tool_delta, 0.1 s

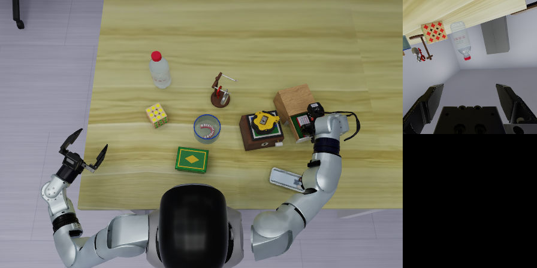R 348 918 362, -8 94 33, -97 0 -25, 33. L -295 850 298, 50 0 87, -84 -26 48, 79. Camera 975, 1 94 35, 100 -2 0

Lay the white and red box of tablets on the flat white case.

R501501500500500500490 L500500500500500500501
